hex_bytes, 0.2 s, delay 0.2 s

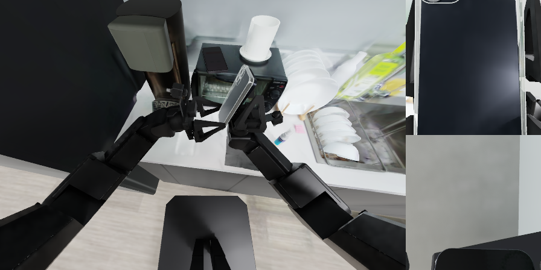R 107 189 227, -1 -99 16, 2 16 99, 92. L 46 275 218, 98 -19 1, -3 -19 -98, 75. Base. Camera 510, 0 87 50, 100 0 0

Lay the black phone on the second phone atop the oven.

8027FC81180A80E80E11880C7FB7FD7FE7FB805675800800800
